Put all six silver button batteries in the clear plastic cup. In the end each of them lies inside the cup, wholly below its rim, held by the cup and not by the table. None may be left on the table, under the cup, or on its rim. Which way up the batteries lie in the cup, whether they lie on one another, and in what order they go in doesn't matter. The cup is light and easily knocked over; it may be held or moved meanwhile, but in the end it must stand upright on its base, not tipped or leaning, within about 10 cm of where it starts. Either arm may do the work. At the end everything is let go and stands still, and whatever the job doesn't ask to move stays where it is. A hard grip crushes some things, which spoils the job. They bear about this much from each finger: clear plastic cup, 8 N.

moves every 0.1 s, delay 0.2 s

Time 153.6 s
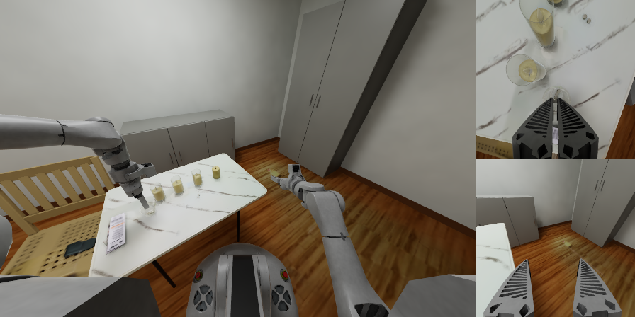C534 R566636404501552586600498500119e554606250 L388643352499600500575501433009e387508286 E500533

L500509498500500500507
L501503500
hold
hold
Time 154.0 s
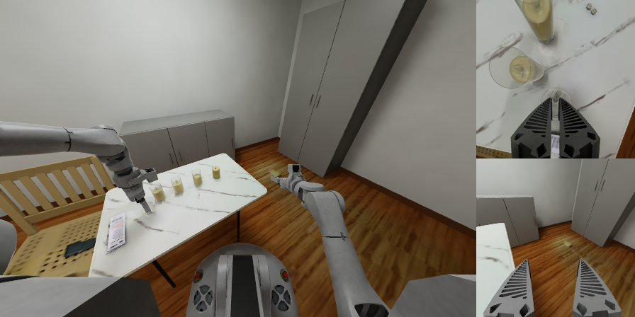C534 R566636404501552586600498500119e554606250 L388648351499600500574501433016e387510287 E500533

hold
L500490501
L500480501
L500472501
L502469502501499500500
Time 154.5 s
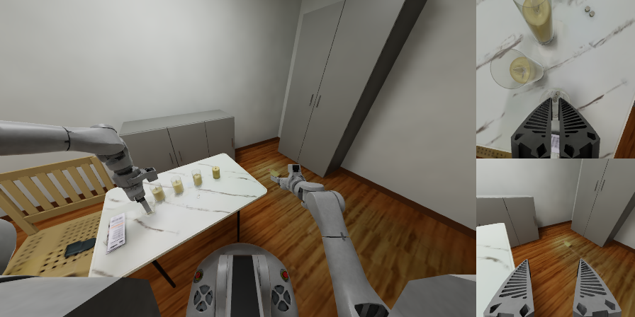C534 R566636404501552586600498500119e554606250 L389645351499600500574501433016e387509286 E500533

L513475508501495500500
L522482512500492500500
L532493513499491501500
L537500513499489501500
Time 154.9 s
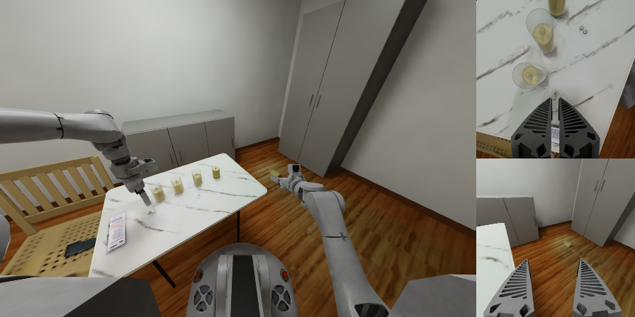C534 R566636404501552586600498500119e554606250 L395634355500600501578501438016e388505287 E500533

L540507511498488501506e523501532
L540510511497487501506e527501534
L542508519499487502500
L542512518499488502500
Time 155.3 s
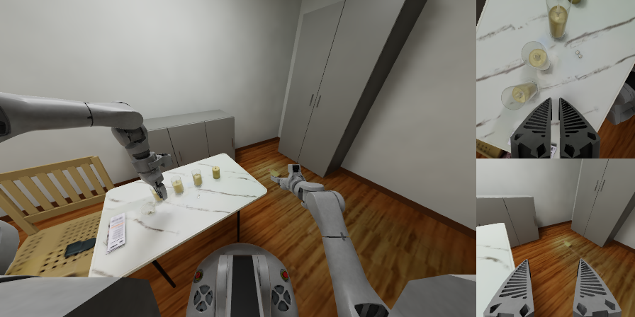C534 R566636404501552586600498500119e554606250 L412634362500600501589500454020e396506298 E500533

L545521516498487501500
L551525523500486501500
L544527520500488501500e543511529
L537526517500490501500e539512523
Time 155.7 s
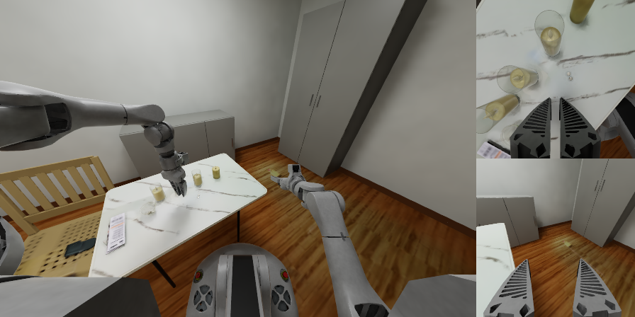C534 R566636404501552586600498500119e554606250 L432641370500600500596500473020e409509310 E500533

L524517514501494501500
L513514505500497500500
L503508500
L500503499
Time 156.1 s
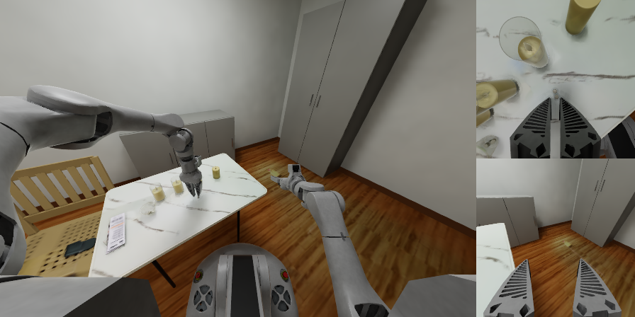C534 R566636404501552586600498500119e554606250 L443649375500600500599500483020e420513317 E500533

hold
hold
L500504499
L500507499
L500507499
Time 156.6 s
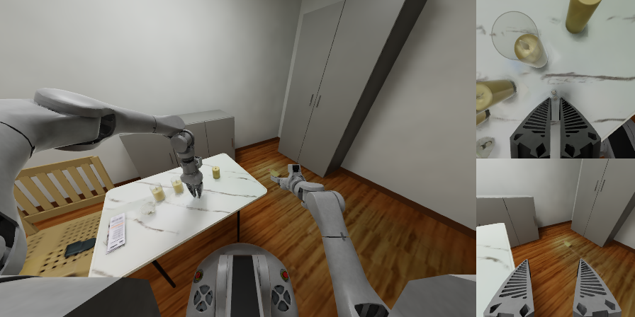C534 R566636404501552586600498500119e554606250 L443650375500600500599500484020e421514318 E500533

L499505500
L499504500
L499503500
hold
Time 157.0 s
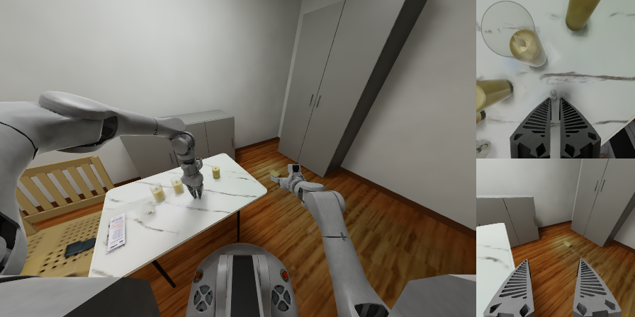C534 R566636404501552586600498500119e554606250 L443652375500600500599500484020e421515318 E500533

hold
L499501501500501501479e505497501
L499500500500501501479e505497501
L500500500500500500491 B500500500
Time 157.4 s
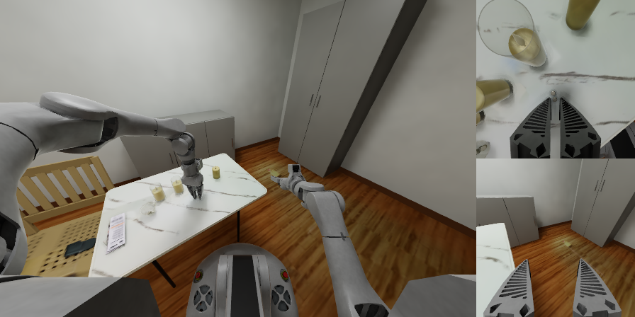C534 R566636404501551586600498500119e554606250 L442652375499600500599501484009e422515318 E500533

L500500500500500500491
L500499499500500500491
hold
hold
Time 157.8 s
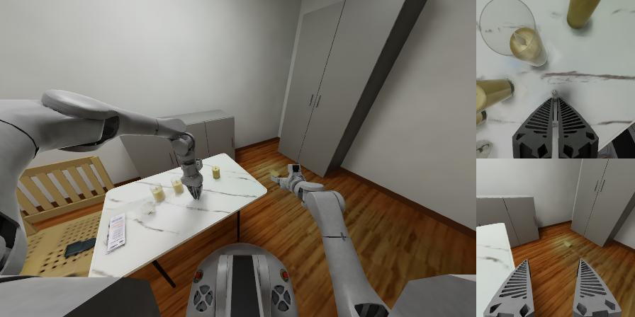C534 R566636404501551586600498500119e554606250 L442652375498600500599502483009e422515318 E500533

hold
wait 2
L498486499
L496473499
L484464495
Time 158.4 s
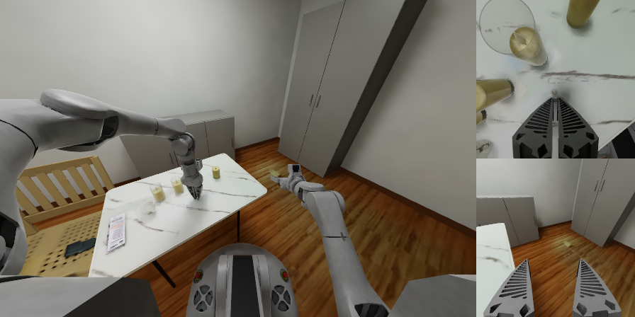C534 R566636404501552586600498500119e554606250 L442651374498600500599501483009e421513317 E500533

L473460490
L460469485
L452479483
L444490478
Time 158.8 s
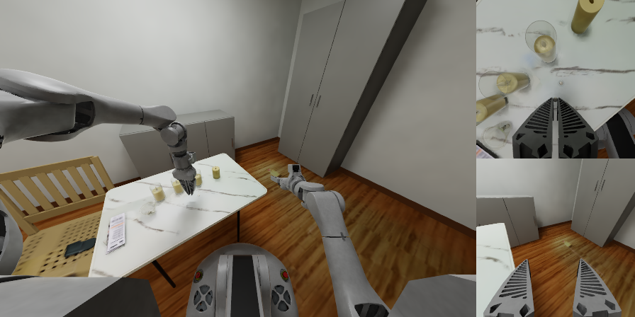C534 R566636404501552586600498500119e554606250 L433637370498600500599502483009e412506311 E500533

L441496476
L442499475
L444501475
L452504478
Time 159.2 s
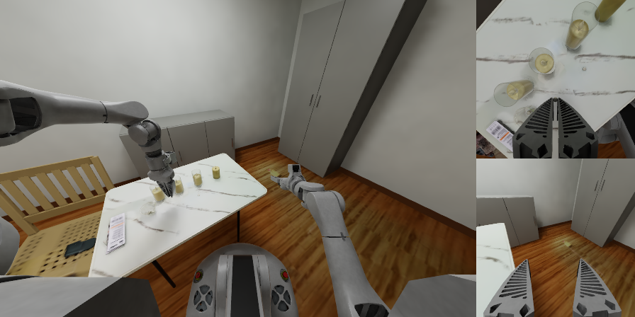C534 R566636404501552586600498500119e554606250 L409635361498600500598502483009e398505300 E500533

L458506480e486499481
L472506486e494496490
L484499500
L493499502
